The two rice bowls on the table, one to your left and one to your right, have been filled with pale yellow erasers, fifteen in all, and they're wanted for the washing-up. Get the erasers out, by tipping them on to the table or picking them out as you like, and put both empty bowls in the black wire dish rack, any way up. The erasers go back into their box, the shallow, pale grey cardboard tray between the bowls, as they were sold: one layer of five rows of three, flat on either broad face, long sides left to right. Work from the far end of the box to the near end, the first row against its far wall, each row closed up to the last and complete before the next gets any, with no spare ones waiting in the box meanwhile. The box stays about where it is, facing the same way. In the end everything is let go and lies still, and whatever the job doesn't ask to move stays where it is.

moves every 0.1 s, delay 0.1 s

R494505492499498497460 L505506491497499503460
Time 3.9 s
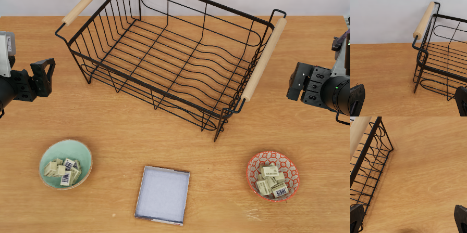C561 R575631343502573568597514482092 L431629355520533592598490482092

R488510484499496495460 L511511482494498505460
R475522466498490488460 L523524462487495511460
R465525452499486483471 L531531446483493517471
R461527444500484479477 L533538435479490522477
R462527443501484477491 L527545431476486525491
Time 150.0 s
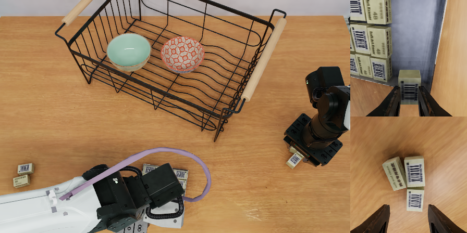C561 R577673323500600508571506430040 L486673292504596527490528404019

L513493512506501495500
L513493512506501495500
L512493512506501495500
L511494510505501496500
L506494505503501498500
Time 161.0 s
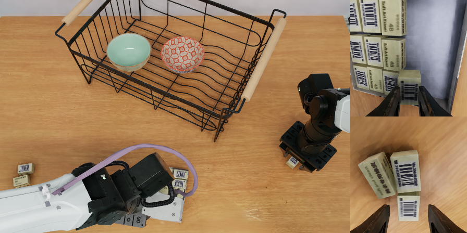C561 R577679320500600499570499429040 L488676296517594529487531406019

L501492493
L501493496502499498500
L501498496501499500500
L500501497500499501500
L500502496
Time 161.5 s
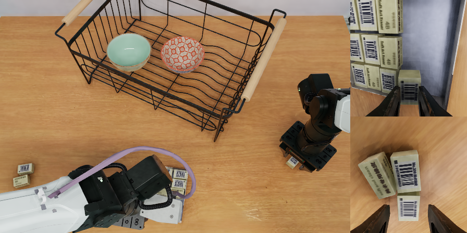C561 R577679320500600499570499429040 L488676296517594529487532406019

L499504497499499502500
L500503497
L500501497
L501499498
L502497498
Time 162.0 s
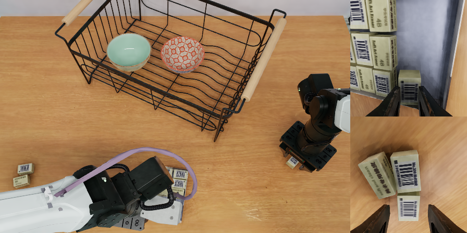C561 R577679320500600499570499429040 L487677295515595528486530406019

L501497500
L500497502
L500497503
L500497504
L501497503
L501497503
L501497503
L501497503
L501497503
L501497503
L501497503
L501497502
L502497502
L502497501
L502497501
L502497501
L501498501
hold
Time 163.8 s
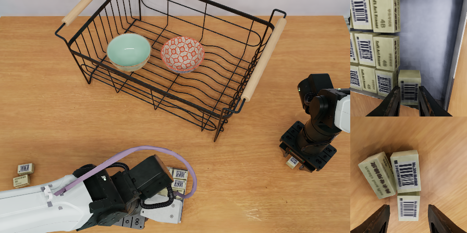C561 R577679320500600499570499429040 L487677296515595528487530406019

hold
hold
R500500500500500500472 L500499500500500500514
R500500500500500500472 L500499500500500500508
R500500500500500500483 L500499500500500500505
R500500500500500500494
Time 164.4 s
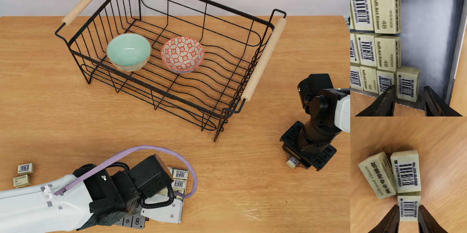C561 R577679320500600499570499429019 L488677296515595528487530406029

R500500500500500500494
R500500500500500500494
R500500500500500500504
R500490500 L498489500
R500480500 L496479501
R485466489501487498500 L475471505498495501500
R471456478503474496500 L454469508496492502500
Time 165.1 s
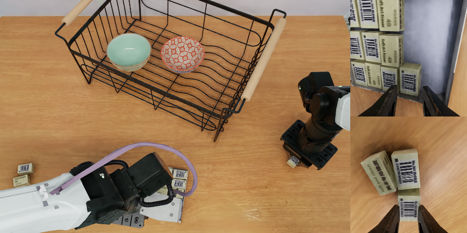C561 R576677320500600498570499429019 L487674297515595529487531406027

R452466461504457493500 L429481508493488504500
R445480451505447491500 L418494505490488506500
R445497447504442488500 L414506501488489506500
R448507447503441485500 L413516496485491507500
R448508459505441485500 L416517494485492506500
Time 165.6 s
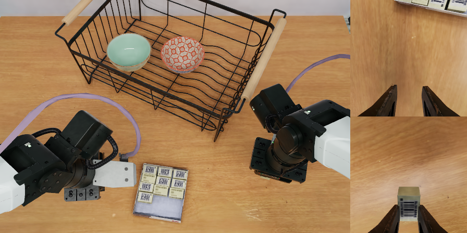C561 R553665306502600508598500481019 L460663306508595530509529405027

R447506469507440485500 L420514495485494505500
R447506480509440486500 L423512496486494503500
R444506490510440487500 L425511497486495502500
R437503503511439489500 L435515500487497501500
R431500510512437491500 L444517504490498500500
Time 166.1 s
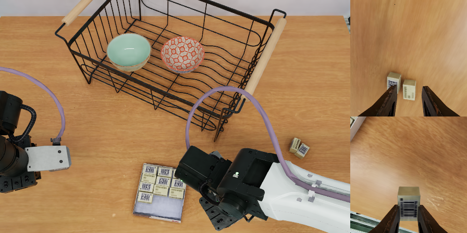C561 R530667290507598516581485557019 L425666307497599517529517406027

R431503513511438492500 L468521502493502499500
R434507513511439492500 L486523501496504498500
R453513512509454494500 L501517502499505498500
R469517512508468496500 L505513501499504498500
R484512511506483498500 L507512497498503497500
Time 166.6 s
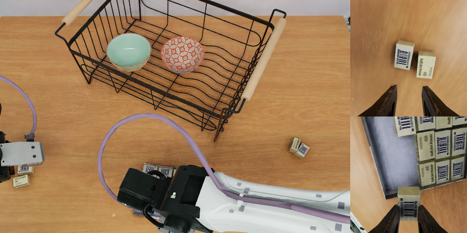C561 R507669290500597525525476594019 L412670309495599511532512406027

R490507511506491500500 L508512494497502497500
R493505509505495500500 L508512493496502497500
R495505508504497500500 L508512492496502497500
R497505507504498500500 L507511492496501497500
R497505506503499500500 L505507495497501498500
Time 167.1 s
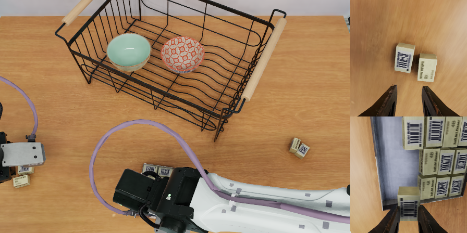C561 R505670292498596527514473595019 L413671309496599510531511406027

R498505505 L504503498
R500505503 L502501500
R501504502
R502503500
R503502500
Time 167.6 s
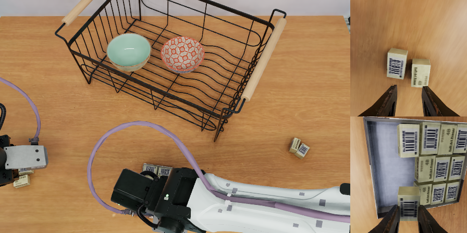C561 R503671293496595530513471595019 L414673308498600509530509405027

R503502499
R502501499
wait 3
R502503500499500499500 L501501499499501500500
R503506499499500498500 L503503498498502499500
R504511499498500496500 L503507496496501499500
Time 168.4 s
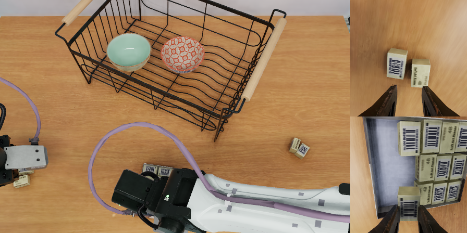C561 R504672293497595530513471595019 L414673308498600508530509405027

R504515498498500495500 L503511495494501499500
R504514499498500495500 L503513493493501498500
R503511499498500496500 L502513493493501498500
R502505499 L501510494494500499500
L501508496495500499500
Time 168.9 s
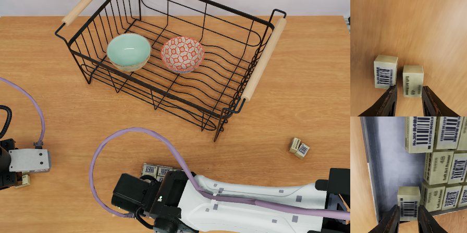C561 R505677292503596528511472595019 L415677306499600501529501404027

R501500502 L501504497
R501499504500501500500 L500502499
R502500505
R502500505500502501500
R502500505
R502500504
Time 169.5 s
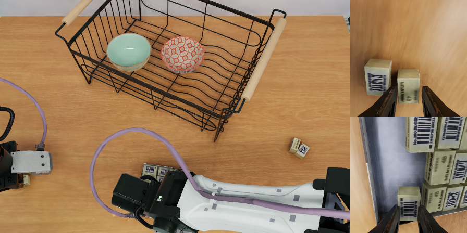C561 R506677293503596528512472595019 L415679305500600498529498404027

R501499503
R500499502
R500499502 L500498502
R500499502 L500498502
R500499502 L500498502
L500498502
L500498502
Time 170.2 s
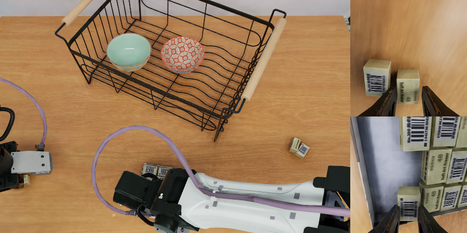C561 R506678294503596528513472595019 L415679305500600498529498404027

L500498502
L500498502
L500499502
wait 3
R500499499500500500514 L500499500501500500485
R500499499500500500508 L500499500501500500485
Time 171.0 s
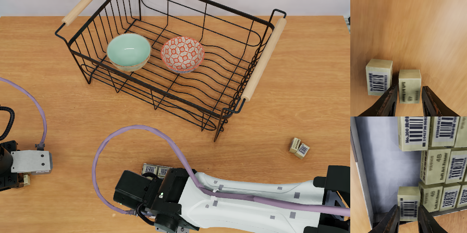C561 R506678294503596528513472595020 L415679306500600498529498404024

R500499499500500500505 L500500500501500500491
L500500500501500500494
L500500500501500500494
L500500500500500500494
L500500499500500500504
R502487500 L501487499
R504474501 L502475499
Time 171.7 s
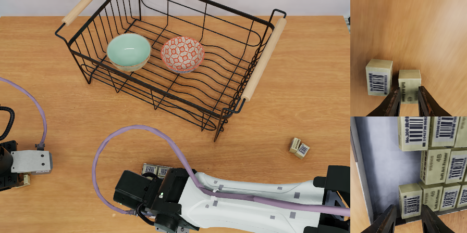C561 R506678294503596528513472595027 L415678306500600498529498404019

R528467506497504502500 L525464496503504500500
R552461511495507503500 L548459491505507499500
R576471516493510503500 L573473482505510499500
R591486514490510501500 L582487477505508498500
R591499512488508500500 L583500476504506498500
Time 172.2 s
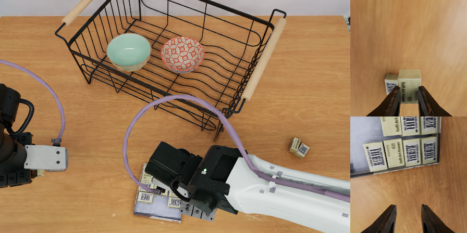C561 R518667299501596527523474594027 L427666307500600509517509402019

R587505514487506500500 L581508475504503499500
R580504522488503502500 L578508480506502501500
R575503528489501503500 L579506487510501501500
R565503540490498503526 L579506493511500501500
R557503550491495503526 L583502500514500500500
